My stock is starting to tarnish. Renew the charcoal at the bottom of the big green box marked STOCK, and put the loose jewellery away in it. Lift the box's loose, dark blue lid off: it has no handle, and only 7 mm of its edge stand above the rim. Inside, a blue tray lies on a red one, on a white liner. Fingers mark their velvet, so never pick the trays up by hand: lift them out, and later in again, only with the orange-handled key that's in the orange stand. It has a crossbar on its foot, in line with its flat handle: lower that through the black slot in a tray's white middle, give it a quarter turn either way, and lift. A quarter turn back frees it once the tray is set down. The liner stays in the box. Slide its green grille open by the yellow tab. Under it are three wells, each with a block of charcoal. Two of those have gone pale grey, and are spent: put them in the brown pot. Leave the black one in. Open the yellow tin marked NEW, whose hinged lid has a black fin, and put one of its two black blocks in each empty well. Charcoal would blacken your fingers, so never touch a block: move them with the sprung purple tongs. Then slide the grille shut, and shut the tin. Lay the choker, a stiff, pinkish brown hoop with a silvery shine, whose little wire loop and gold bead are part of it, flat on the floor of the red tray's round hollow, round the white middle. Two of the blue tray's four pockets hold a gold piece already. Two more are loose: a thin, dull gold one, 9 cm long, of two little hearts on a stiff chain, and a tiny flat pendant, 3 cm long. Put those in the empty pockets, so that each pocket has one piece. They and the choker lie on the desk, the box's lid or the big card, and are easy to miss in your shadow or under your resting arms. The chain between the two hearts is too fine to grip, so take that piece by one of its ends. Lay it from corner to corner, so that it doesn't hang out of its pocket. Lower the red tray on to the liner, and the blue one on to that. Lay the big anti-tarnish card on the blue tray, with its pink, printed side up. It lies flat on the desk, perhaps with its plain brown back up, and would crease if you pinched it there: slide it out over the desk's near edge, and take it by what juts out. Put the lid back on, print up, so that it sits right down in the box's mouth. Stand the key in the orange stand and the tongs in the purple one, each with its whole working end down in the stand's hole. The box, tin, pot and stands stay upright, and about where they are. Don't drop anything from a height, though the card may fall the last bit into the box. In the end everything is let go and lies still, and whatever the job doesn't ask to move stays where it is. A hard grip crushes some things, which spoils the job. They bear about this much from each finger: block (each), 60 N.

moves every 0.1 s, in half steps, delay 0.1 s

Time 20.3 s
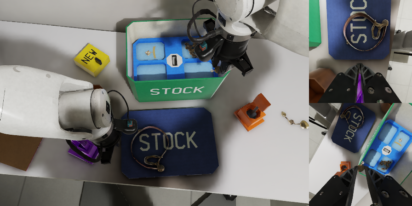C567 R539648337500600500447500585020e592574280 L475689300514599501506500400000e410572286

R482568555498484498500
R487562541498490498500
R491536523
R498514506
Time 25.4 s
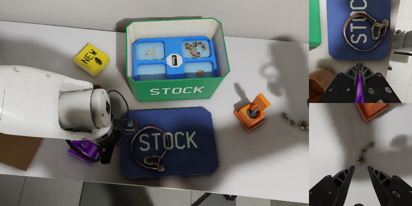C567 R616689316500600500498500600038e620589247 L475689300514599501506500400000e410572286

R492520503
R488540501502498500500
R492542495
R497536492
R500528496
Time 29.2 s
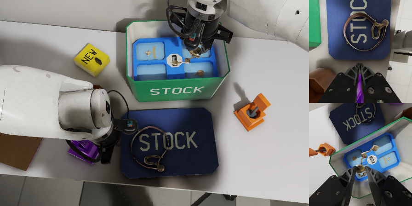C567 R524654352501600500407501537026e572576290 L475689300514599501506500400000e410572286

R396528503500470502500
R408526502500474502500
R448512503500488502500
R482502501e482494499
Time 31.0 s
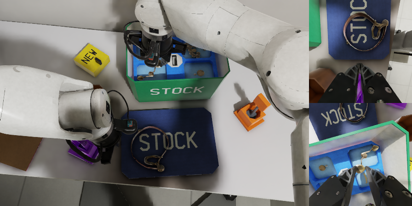C567 R502672352500600500402500521026e553586294 L475689300514599501506500400000e410572286

R504528502
R506522504
R506512502500500498514
R504506500500500498505
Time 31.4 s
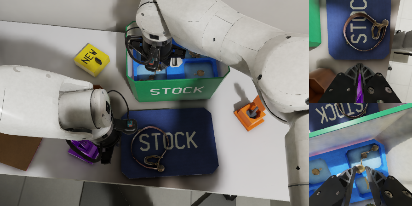C567 R503676353500600500402500521028e552588294 L475689300514599501506500400000e410572286

R502504500
R502504500
R504504500
R504504500
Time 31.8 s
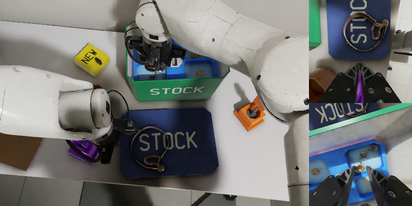C567 R503676353500600500402500521031e551588294 L475689300514599501506500400000e410572286

hold
hold
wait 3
R500476500 L520494495500482500514
R500454500 L541488487500464500507
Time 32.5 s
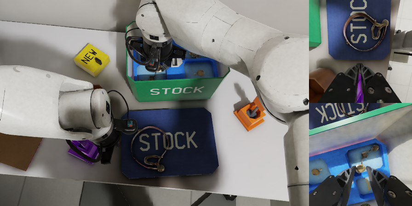C567 R503676352501600500402501521031e552588294 L475689300513599502509500400001e410573286

R514436497502494502500 L559486478500454498506
R531434490504488504500 L565484478500450498500
R565436476506478504505 L569482475498450498509e555508538
R586438466508468501505 L569482479500448498507e567502540
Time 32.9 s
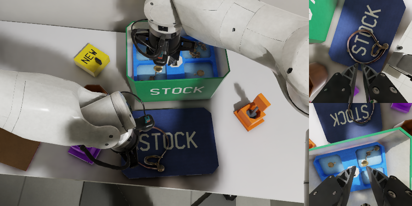C567 R509665351500600502401500514031e561580293 L487686296513599506544500410010e415579290

R600442459508466501507 L567482482500448500510
R599448457508466501505 L567484478500448500507
R603464457508464501505e622500438 L559484486502452500508
R601478455508464503500e618520430 L551486487500460500505
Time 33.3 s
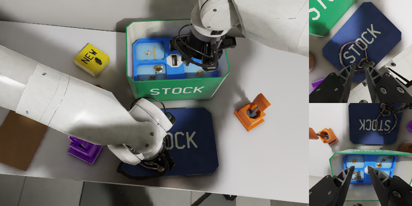C567 R530654343499600508401500489039e585572283 L501682292509599511576500435021e428580298

R597500453506466506500 L530494496500478500500e523522509
R595512456506468504500 L510500501e500518502
R593526456504470504500
R597530457506470502500e537436425
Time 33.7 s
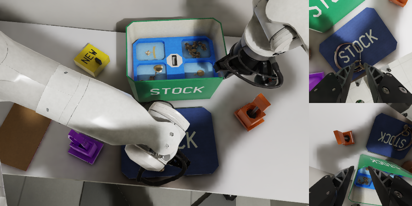C567 R553656334493599513408498462041e607574266 L506681290508599512584500445025e434583300

R598528459506470500500e537462427
R594526460504474500500e543496429
R550514475502488500500
R509502491
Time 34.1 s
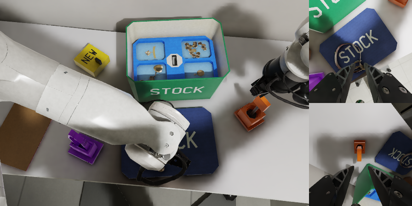C567 R569661328492599515415501447041e613569256 L506681290508599512584500446025e434583300

R494496498
R496498500
R496498500
R496498500
hold
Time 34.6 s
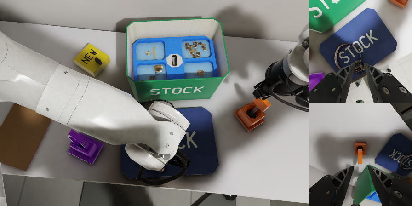C567 R569661328491599515415501447041e614570254 L506681290508599512584500446025e434583300

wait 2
R509512489
R519526477
R518540475
R511548481e494490504
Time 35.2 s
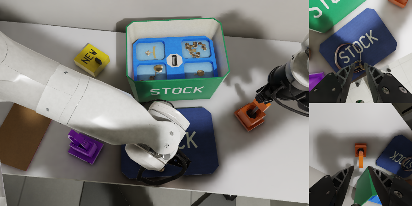C567 R571664326491598516415501447041e615571253 L506681290508599512584500446025e434583300

R505548488e485482519
R506542494
R504526498498502500460
R504512496498500500460
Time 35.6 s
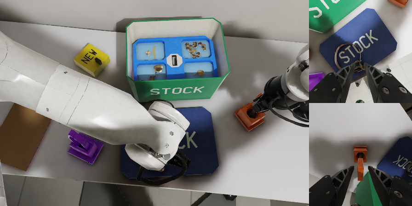C567 R571672324491598516415500447034e614570255 L506681290508599512584500446025e434583300

R502504500498500500474
R502502500498500500488
R502502500500500500488
R502502498500500500488
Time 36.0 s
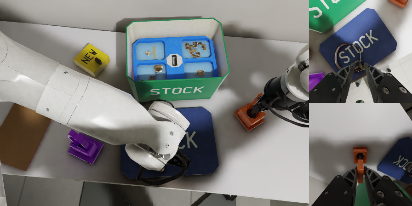C567 R571673324490598515415500447013e614570255 L506681290508599512584500446025e434583300

hold
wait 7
L507520510
L515542519
L513548515498498500500
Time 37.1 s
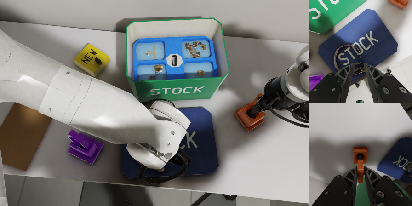C567 R571673324490598515415500447013e614570255 L507683292508599512584500445025e435585300

L509542511
L502532506
L500526500
L500522498
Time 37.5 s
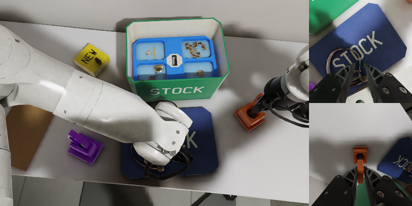C567 R571673324490598515415500447013e614570255 L509691294508599512584500446025e438589301

L500522498e500524500
L500514498500498500475e498518498
L500506498500498500475
L502500500500500500488
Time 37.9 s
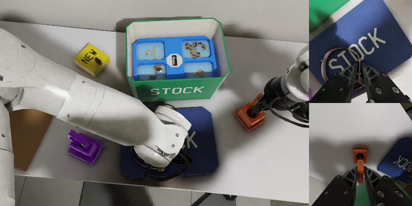C567 R571673324490598515415500447013e614570255 L509694294508599512585500447006e438593301

L500500500
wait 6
R502476500 L500480500
R502452500 L498460500
R496430506 L486448505502518500500
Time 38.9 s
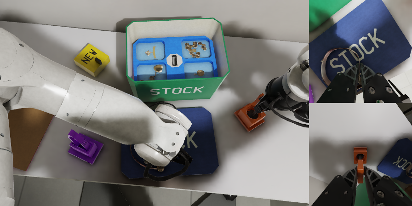C567 R572670323491599514415500447013e614569254 L508692294507599511585500447001e437591301

R491420509502502500490e487450485 L472446506502536500500
R477398518502510500490e474430494 L463444510502548498500
R470380524502516500490 L455446511500556500500e424466467
R464372532504518500490 L451446509500556502500e421474461
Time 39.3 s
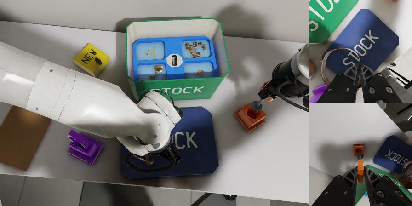C567 R569653324491599513412499452013e610559252 L502681296511599509566500425001e427582297

R460370537504518498490 L454444509500556500500
R439400548504520498490e391390523 L453442511502556498500
R422430559504524498490 L453442511502554498500
R416486564502522496490 L453446511500554500500e471410452
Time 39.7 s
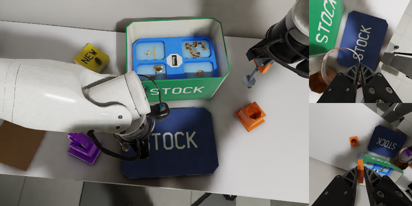C567 R556631332492599515406498466013e594541255 L492669298514599504529500404001e412578288

R410524568502518496490 L445442518502562502500e478404445
R408550558498516498490 L437444524500568504500e482410443
R408552560500516500490 L432444531500574506500e486416443
R406554560502516500490 L427450543502576506500e491432451
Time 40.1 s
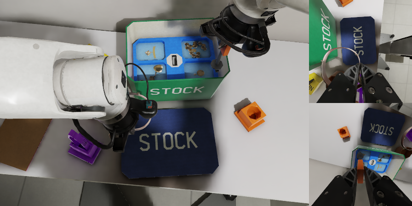C567 R538636345496599516402500480013e570538269 L487661301517598499494500400001e408565281

R404554560500516500490 L425456551503574508500e494454462
R412548556500514500490 L440470558502562506500
R421542551502512500490e443568550 L460482561502554502500
R456524529500508500490e478544530 L466492566502554500500
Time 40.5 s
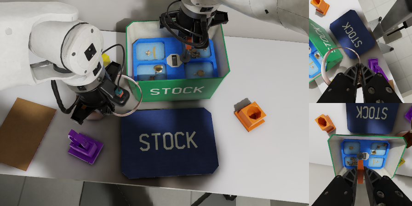C567 R520646356499599517400501492013e553547281 L475653310512599492445500416001e407556275

R478508507 L469496570500554500500
R494498504 L467502570500554502500
R494498502 L469500574502554500500e514528531
R494498500 L474500568502548500500e514530529
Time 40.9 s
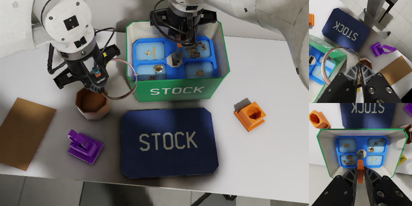C567 R516648359500599517400501494013e550552284 L468652324508599488415500447001e411557279

R496498500 L478502560500540500500
L488500533500522500500
L497500512
hold
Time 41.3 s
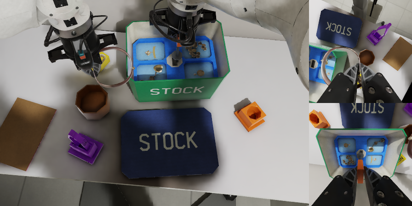C567 R516648359499599517400500494013e550552284 L464652333505599487405500468001e414561284

hold
R494508500
R492518501
R494522500
R500518500
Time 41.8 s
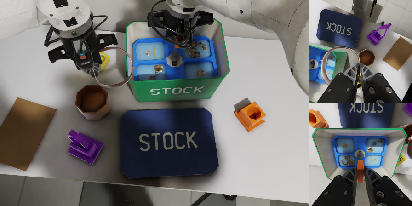C567 R515650359499599517400500494013e549553285 L465652333505599487405500468001e414561284

R502516502
R502518500
R502520500e511512507
R504518500e513512507
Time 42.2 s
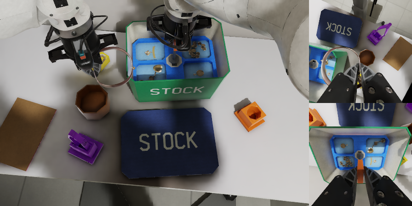C567 R514653359499599517400500494013e549555285 L465652333505599487405500468001e414561284

R502510500
R502506500
R502506498
R502506498
R502506498
R502506498
R502506498
R502506498
R504506498500518500490
R504506498500538500490
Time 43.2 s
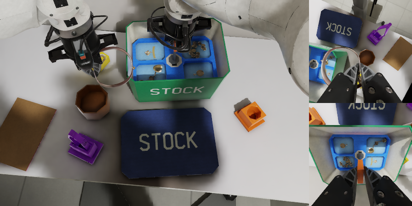C567 R514654359499598517400500497013e550556286 L465652333505599487405500468001e414561284

R504506496500552498490
R506504496500562498490
R506504496500564498490e497520510
R506504496498562500490e501526512
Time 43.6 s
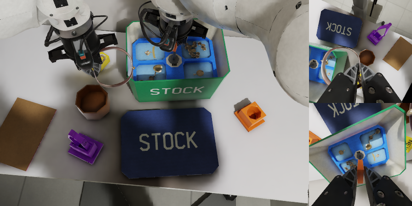C567 R515654359507598517407500538013e547557286 L465652333505599487405500468001e414561284

R500506494498564502490
R502504496500564500490
R500504496498564500490
R502504496498564500490e493536513
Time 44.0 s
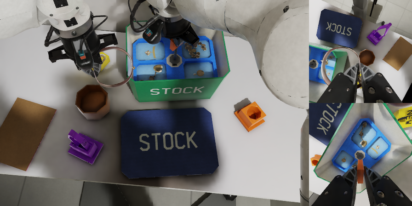C567 R516654359513598512436499577013e545562288 L465652333505599487405500468001e414561284

R502504498500564500490e493538513
R500504498500564502490
R500504498500554500490
R502504498498546500490
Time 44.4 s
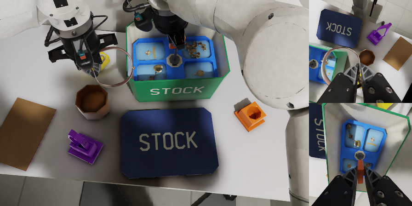C567 R516654358517598505478499598013e543568290 L465652333505599487405500468001e414561284

R504504498498526500490
R502504500500506500490
R502504500
R502504500
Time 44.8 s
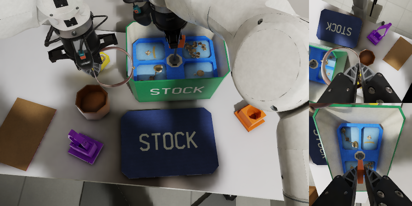C567 R516654358517599501494500600013e541570291 L465652333505599487405500468001e413561283

R502504500
R502504500
R502504500
R502504500
R504502498 L472500508
R504502498 L445500516
R504486498 L429500519
R504472498 L431500519
R504454500 L459498511
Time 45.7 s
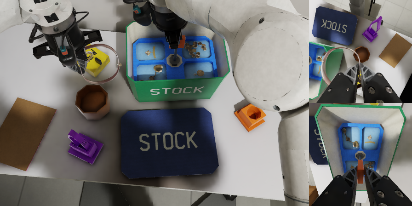C567 R516653357517599501493500600013e541569291 L454653336505599487405501469001e410563282

R502444502 L486498503
R502422504
R504406504
R501400490
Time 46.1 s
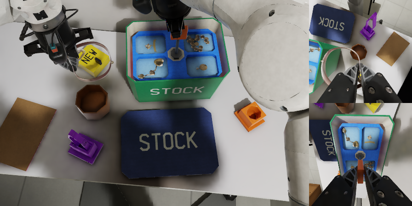C567 R516638357517599500493501600013e542562288 L451652337505599487405501468001e408563281

R500406474
R498442436 Le508488501
R496474408 Le508488501
R495490388
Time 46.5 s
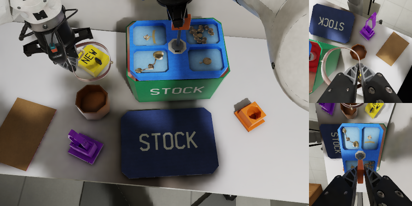C567 R516627348517599502494499600013e546550282 L451652337505599487405500468001e409562280

R493494390
R493496390e551456459
R493496390498496500490e548462461
R493510392
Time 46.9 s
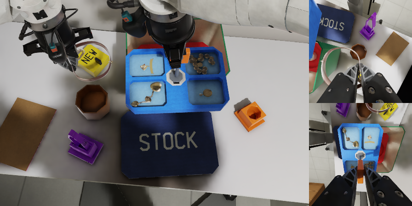C567 R514626326517599501494500600013e556539274 L451652337505599487405500468001e409562280

R495524398
R496558416
R496584434e511522521
R499606456e499538538
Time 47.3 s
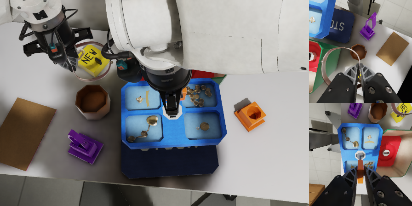C567 R512637306515599502493499600013e562540273 L451652337505599487405500468001e409562280

R504614476498498498490
R507604486
R505588484
R503548490e483516515
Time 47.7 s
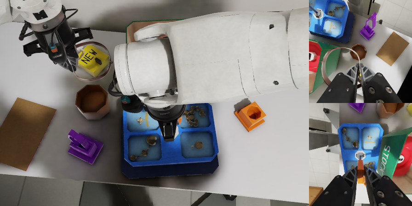C567 R512655304516599502492499600013e562547280 L451652337505599487405500468001e409562280

R503516492e484496499 Le506492502
R504498504 Le506492502
R504498504
R504498504
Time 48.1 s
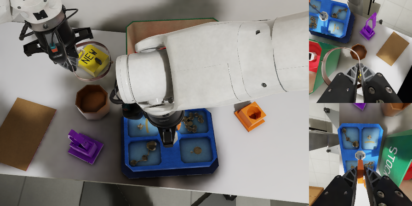C567 R512660302516599500492501600013e560549282 L451652337505599487405500468001e410561280

R504498504
hold
hold
hold
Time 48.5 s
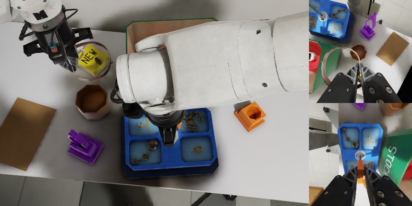C567 R513659303516599501492500600013e560549282 L451652337505599487405500468001e410561280

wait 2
R500520500500498498490
R500540500
R500540498
R500532496e464494500
R498528498e457486493
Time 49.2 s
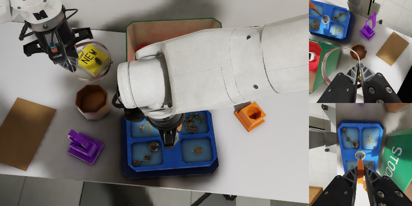C567 R513666302517599501491501600013e558552284 L451652337505599487405500468001e410561280

R504522506
R502512504
R500506498e488498499
R500504496e490496499
